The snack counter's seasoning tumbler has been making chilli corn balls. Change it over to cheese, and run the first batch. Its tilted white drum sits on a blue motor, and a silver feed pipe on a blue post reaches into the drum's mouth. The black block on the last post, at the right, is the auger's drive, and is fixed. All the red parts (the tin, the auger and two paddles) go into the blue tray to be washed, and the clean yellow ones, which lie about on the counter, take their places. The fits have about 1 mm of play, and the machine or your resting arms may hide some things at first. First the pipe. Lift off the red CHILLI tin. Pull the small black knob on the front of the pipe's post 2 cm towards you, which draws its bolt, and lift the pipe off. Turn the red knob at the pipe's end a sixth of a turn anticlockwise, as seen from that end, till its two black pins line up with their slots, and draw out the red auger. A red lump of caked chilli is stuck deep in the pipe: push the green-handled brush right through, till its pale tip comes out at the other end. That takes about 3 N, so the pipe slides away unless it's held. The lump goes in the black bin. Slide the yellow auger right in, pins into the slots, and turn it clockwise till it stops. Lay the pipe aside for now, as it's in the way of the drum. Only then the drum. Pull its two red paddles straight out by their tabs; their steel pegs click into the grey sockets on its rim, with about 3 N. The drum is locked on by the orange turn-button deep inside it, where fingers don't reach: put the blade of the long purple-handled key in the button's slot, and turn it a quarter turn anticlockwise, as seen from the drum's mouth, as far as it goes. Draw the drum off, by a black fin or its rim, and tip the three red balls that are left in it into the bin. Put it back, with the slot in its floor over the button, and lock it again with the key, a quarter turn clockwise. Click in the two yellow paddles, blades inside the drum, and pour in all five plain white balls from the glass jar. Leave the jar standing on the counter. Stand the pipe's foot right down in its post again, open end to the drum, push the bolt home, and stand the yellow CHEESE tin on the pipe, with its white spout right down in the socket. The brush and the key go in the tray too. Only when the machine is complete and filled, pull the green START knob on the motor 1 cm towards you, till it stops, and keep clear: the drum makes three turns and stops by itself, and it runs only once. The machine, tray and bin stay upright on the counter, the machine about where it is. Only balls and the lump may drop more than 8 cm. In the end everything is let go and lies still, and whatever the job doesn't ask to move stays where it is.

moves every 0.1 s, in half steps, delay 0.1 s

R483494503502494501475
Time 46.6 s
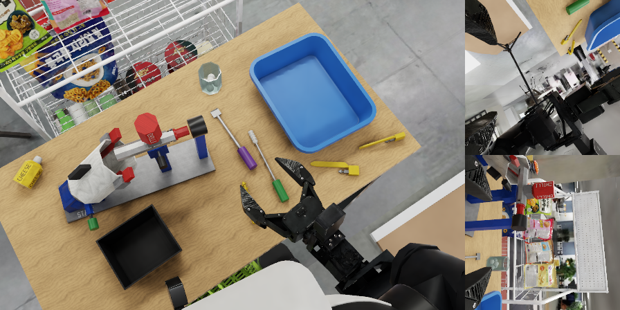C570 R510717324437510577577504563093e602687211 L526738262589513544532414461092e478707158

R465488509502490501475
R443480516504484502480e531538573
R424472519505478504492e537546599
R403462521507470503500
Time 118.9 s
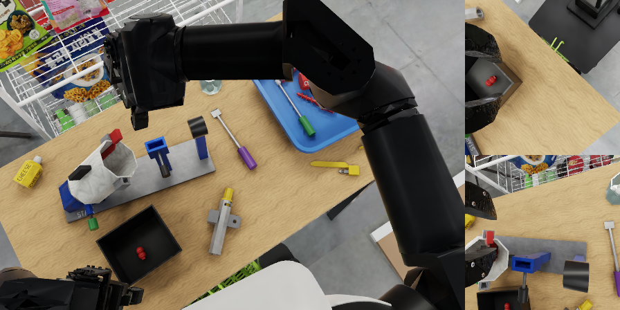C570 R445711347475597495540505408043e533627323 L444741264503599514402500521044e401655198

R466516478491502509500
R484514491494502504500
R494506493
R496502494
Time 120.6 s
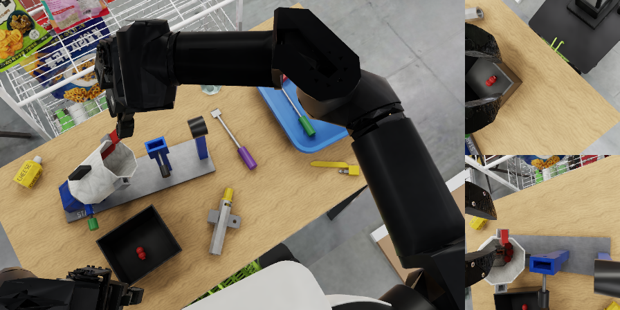C570 R438716343470595490538502407043e530632321 L444741264503599514402500521044e401655198

R485552494
R490542493
R495534498
R496516500500500500460
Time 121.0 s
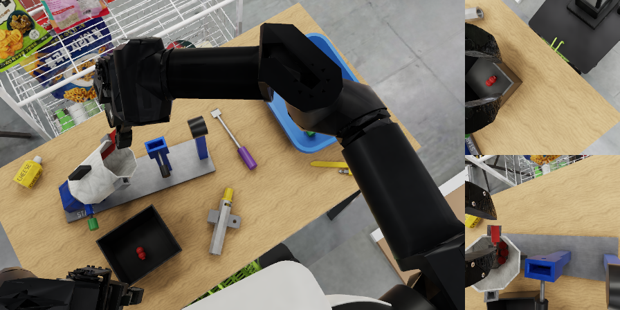C570 R436723342470595491538503408043e527636320 L444741264503599514402500521044e401655198

R499508497500500500460
R500502500500500500468
R501502498500500500477
R501502498500500500477
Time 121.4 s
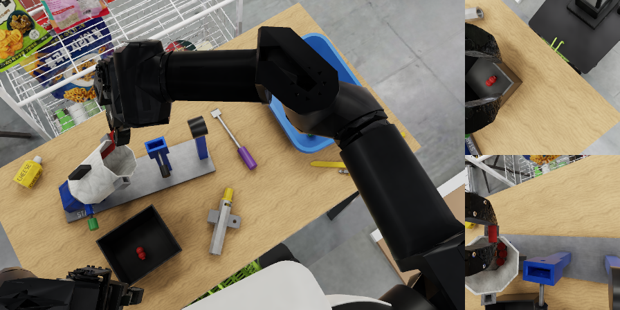C570 R436725343470595491538504408024e526637320 L444741264503599514402500521044e401655198

R501502498500500500477
hold
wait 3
R510490502
R522480505
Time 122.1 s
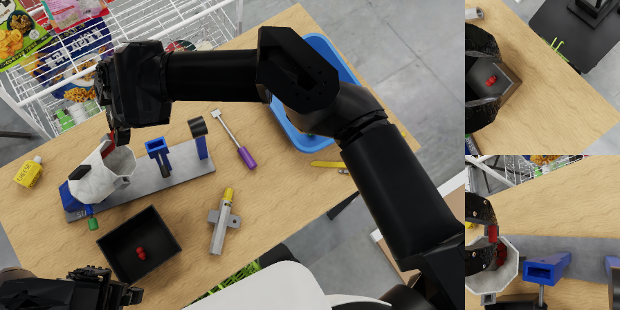C570 R436724342470595491538503408024e528636321 L444741264503599514402500521044e401655198

R527472512
R527472512
R538462513
R547450512
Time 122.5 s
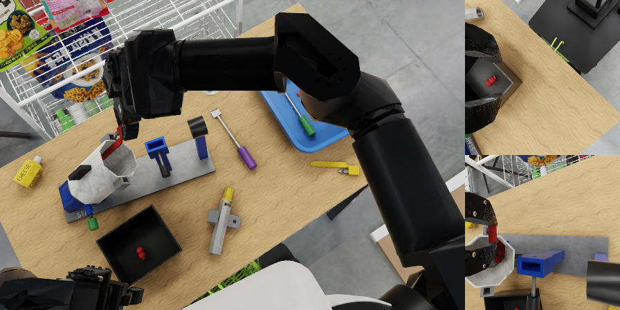C570 R443719345470595491538503408024e535632324 L444741264503599514402500521044e401655198

R557434514
R566426514
R575428524502516514490
R580436531506530527490
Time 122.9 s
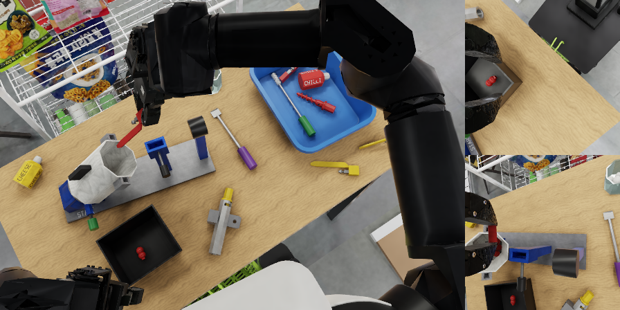C570 R457705349465594494532505405024e553627328 L444741264503599514402500521044e401655198

R601458534505536528490
R612474530505538528490
R622502530502540525490
R619516527499538522490
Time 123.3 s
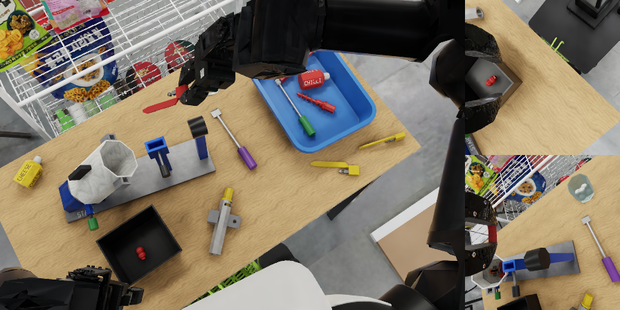C570 R480699358447584511501513401024e586630328 L444741264503599514402500521044e401654198

R618534524498538519490
R616542525500538520490e628538432
R616554519496538518490e615528424
R615562518497536516490
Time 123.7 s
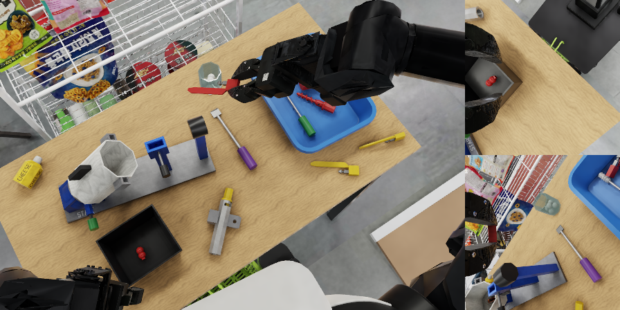C570 R505707365441576526470510405024e613637316 L444741264503599514402500521044e401654198

R613568517497534516490
R614576515496534514490
R612580515496534514490
R609582516496530514490
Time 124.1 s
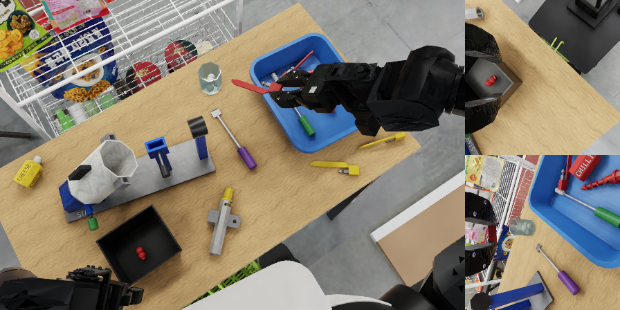C570 R527720369440569541447503416024e628637302 L444741264503599514402500521044e401654198

R611588516496528509490
R610588518497528507490
R596586514497522503490
R587584512498518499490
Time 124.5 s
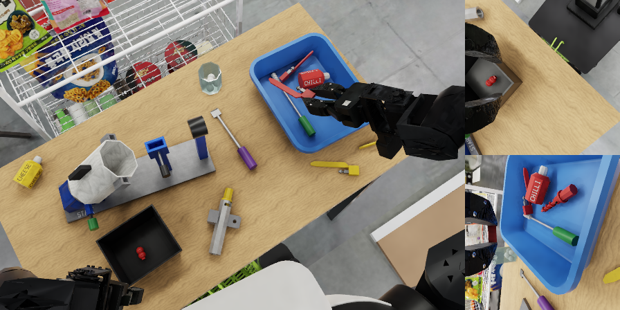C570 R546735373444566550433498426024e631637297 L444741264503599514402500521044e401654198

R549576508499510497490
R525576502498506495490
R508556501
R505544498
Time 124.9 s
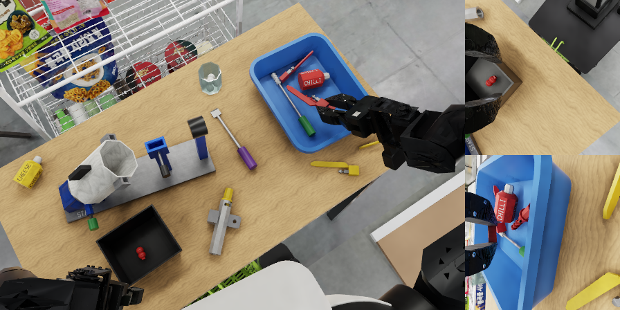C570 R554750375448567553427499431024e629641300 L444741264503599514402500521044e401654198

R504522500
R500508500
hold
hold
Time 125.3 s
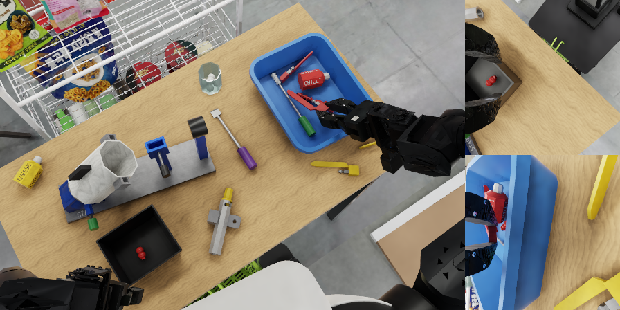C570 R555754374449567553427499431024e627643303 L444741264503599514402500521044e401654198

hold
R499500502500500500514
R500500500500500500512
R500500500500498500510
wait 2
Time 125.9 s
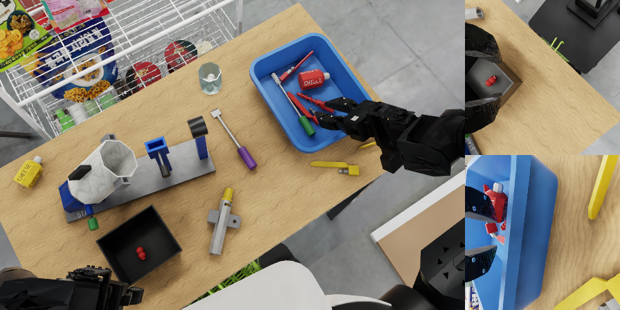C570 R555754375448567553428499431034e627643303 L444741264503599514402500521044e401654198

hold
hold
R510484487
R521470477
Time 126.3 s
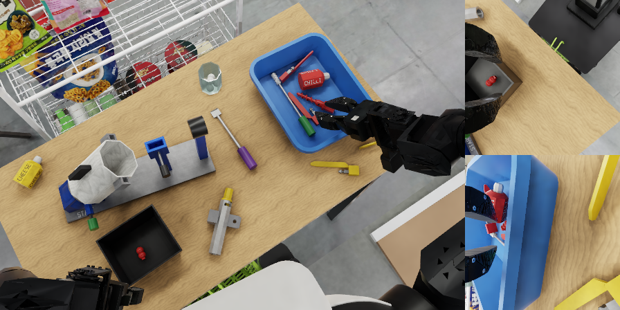C570 R556753373448568553428499431035e628642301 L444741264503599514402500521044e401654198

R515462476495508507505
R498460479490514513505
R467460485482526525500
R444464493475536533500
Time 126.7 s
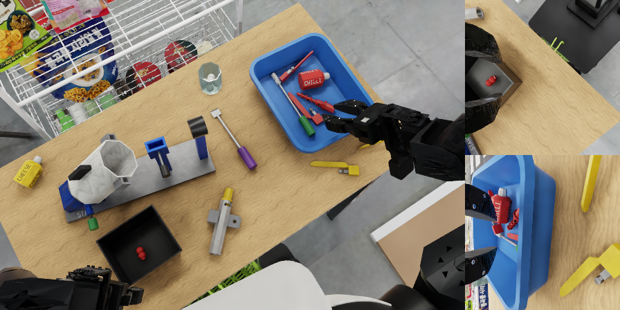C570 R557746369449567553421486441039e631638297 L444741264503599514402500521044e401654198

R423464490468544543500
R413464490465550550500
R412474476462550551500
R415480469460550550500
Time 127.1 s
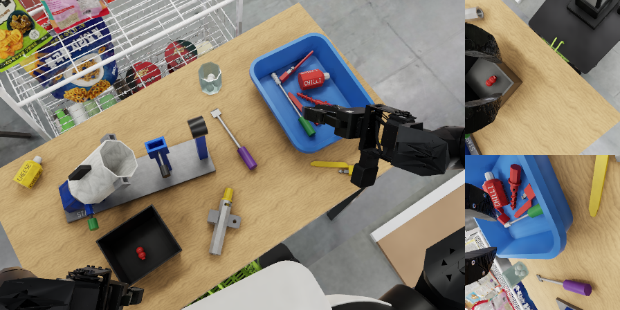C570 R541739368446563556418447481039e629640299 L444741264503599514402500521044e401654198

R422488459460548550500
R426490454463548549500
R442502448463544545500
R452504446466538542500
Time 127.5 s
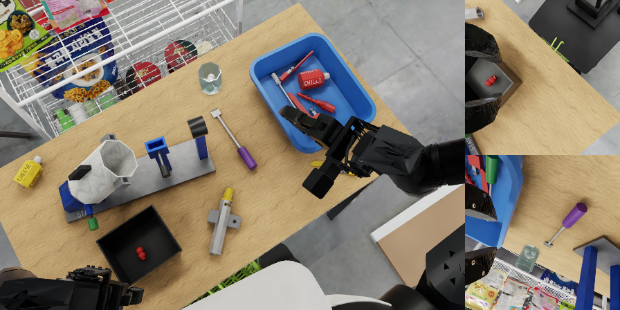C570 R529738361445560559440423522039e625644304 L444741264503599514402500521044e401654198

R466510452470536539500
R470510454472534538500
R478516451471536540500
R481520450468538543500
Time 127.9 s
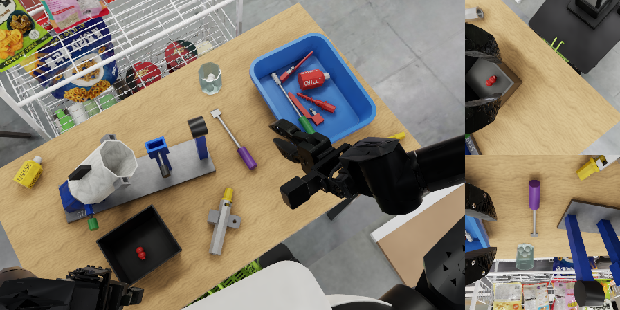C570 R521740350444556562481419555039e620648310 L444741264503599514402500521044e401654198

R488532449464544547500
R491536450464548552500e493542497
R496544450461548553500e493552490
R502550451461548553500
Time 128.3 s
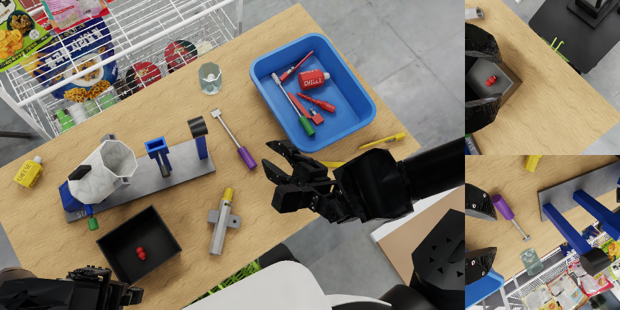C570 R518745341444551566525435572039e617654311 L444741264503599514402500521044e401654198

R502552461464548552500
R500554465464546552500
R498550479468544547500
R497548492470540543500
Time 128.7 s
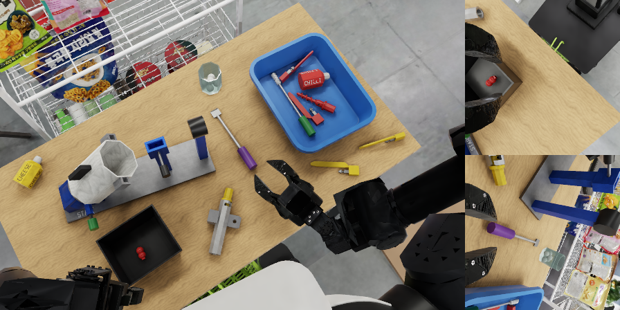C570 R517755333449547572573479565039e612669308 L444741264503599514402500521044e401654198

R494530504479530532500
R499520508488520521500
R498506505495510511500
R500504500
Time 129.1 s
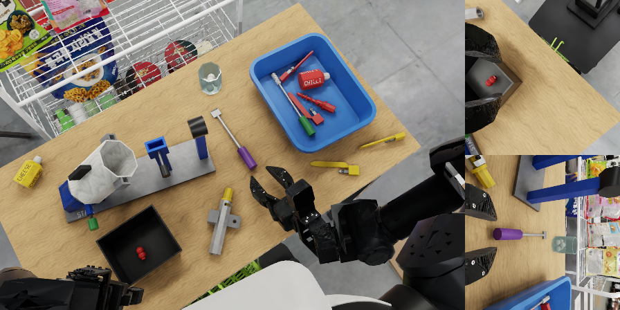C570 R516759334452546575584500554039e608677306 L444741264503599514402500521044e401654198

hold
hold
R492510514
R484518526
R477518536
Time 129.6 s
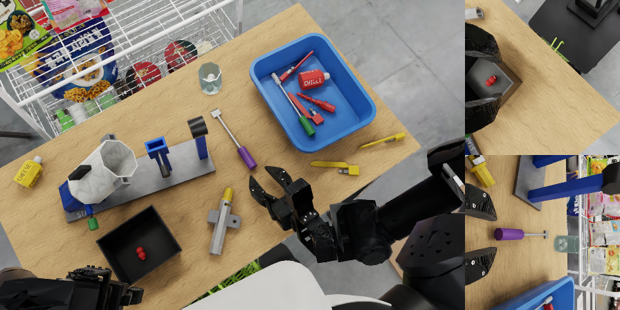C570 R515760336453547575585500553039e607678306 L444741264503599514402500521044e401654198

R476522540
R480518535
R486512527
R492506514500500500461
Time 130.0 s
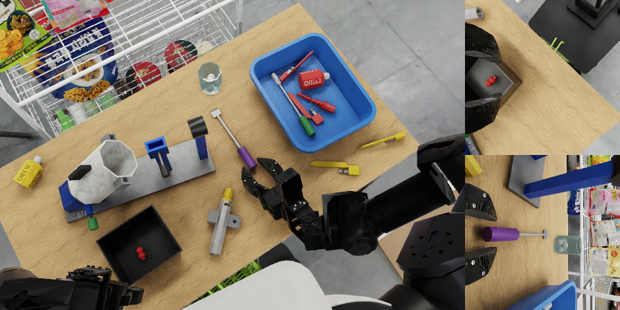C570 R511764342453547575585500553039e603681306 L444741264503599514402500521044e401654198

R498500505500500500461
R499500502500500500472
R499500502500500500479
R499500502500500500479
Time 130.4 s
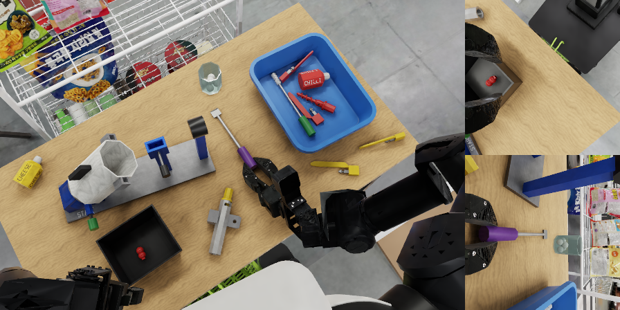C570 R510765343453547575585500553022e603680307 L444741264503599514402500521044e401654198

R499500502500500500479
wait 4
R500478500
R500454500
R492430512506494501490
R485420520509488500490
R472402538514480493490
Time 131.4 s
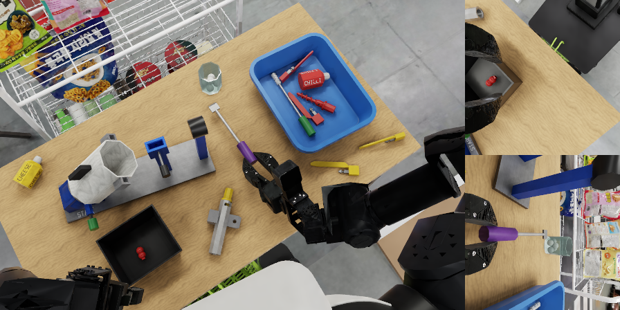C570 R509754345450545574582497557022e607673310 L444741264503599514402500521044e401654198

R460388550519474487490
R452376555523468482490
R449376550524462476490
R447374545532456468490
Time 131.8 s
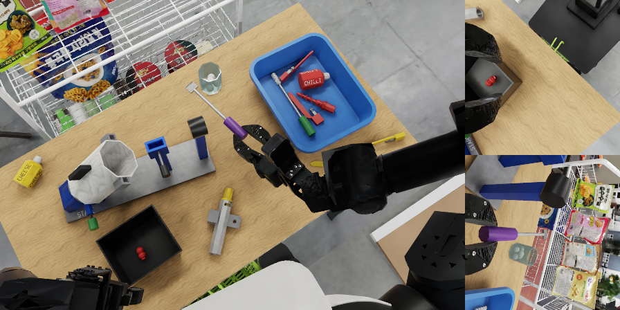C570 R501733354440544567564476573022e612658313 L444741264503599514402500521044e401654198

R445370541537450466490e515442505
R447382527540446465490e510456502
R451390522544446465490
R455404508546446466490
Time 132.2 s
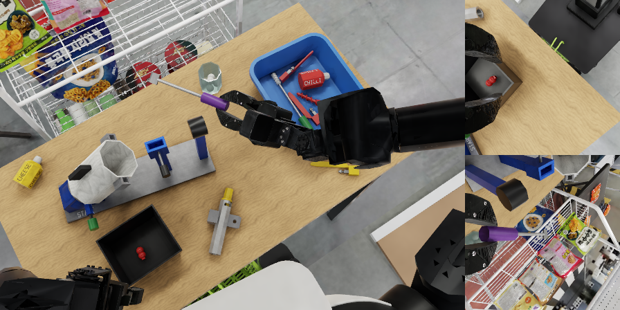C570 R491713359430546554526446580022e614648315 L444741264503599514402500521044e401654198

R458408506545446467490
R461422494544444469490
R462428492548444471490
R464444482545442472490
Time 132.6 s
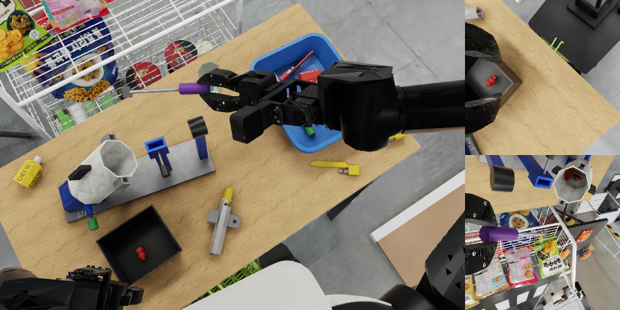C570 R482696359422549538479422558022e613643316 L444741264503599514402500521044e401654198

R462450477543442473490
R462464477540442474490
R460472476540440474490
R466496487534444473490
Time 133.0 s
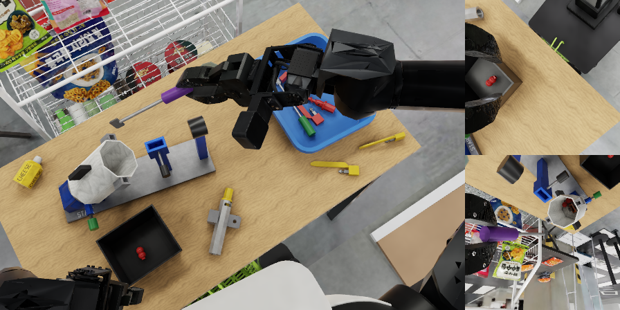C570 R474687352420557518444418514022e608642319 L444741264503599514402500521044e401654198

R467512496528446475490e428514538
R476520505519460482490e439518530
R482518507510474491490
R484520502506488496490
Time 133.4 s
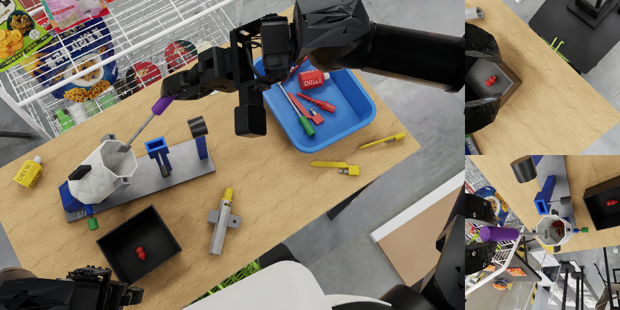C570 R468690349426568502434428478022e597643326 L444741264503599514402500521044e401654198

R479522497
R487518494
R498510495
hold
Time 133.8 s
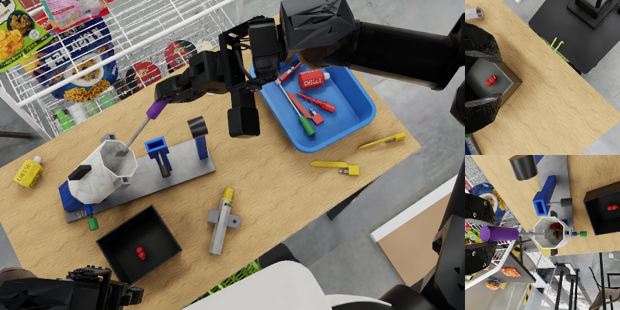C570 R464693349427568501434429475022e593645327 L444741264503599514402500521044e401654198

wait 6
R491514490502504501490
R483526479505506502490
R473542457510508502490
R464550449511510505490
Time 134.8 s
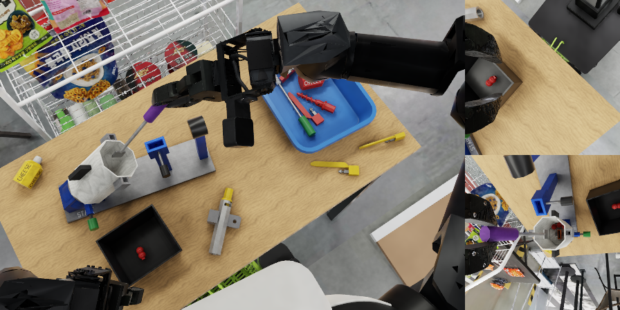C570 R462696348426567507434429475022e593646327 L444741264503599514402500521044e401654198

R461554439507506503490
R464552449505506502490
R463544466
R464544473
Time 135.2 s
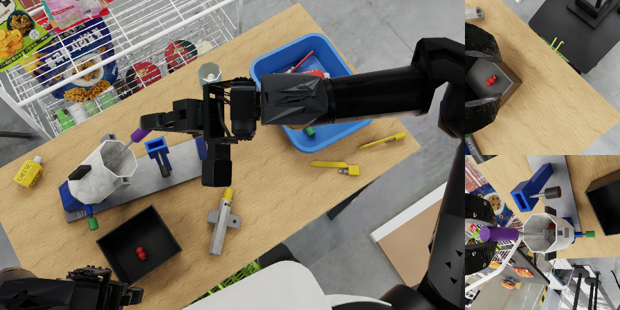C570 R453707338425564516434429475022e588653327 L444741264503599514402500521044e401654198

R471532487
R479524493
R483518495
R485516495e486520498
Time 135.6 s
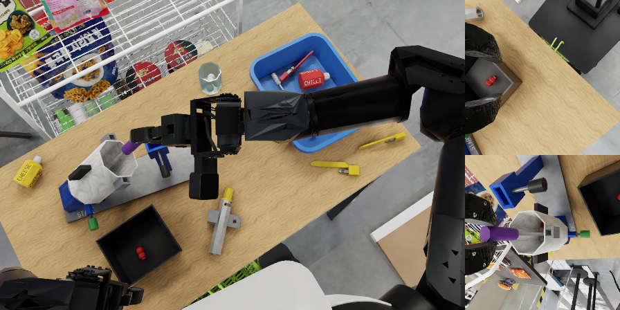C570 R449712336425564516434429475022e583657327 L444741264503599514402500521044e401654198

R485516494e486520496
R485514494
R491506496
R496502498
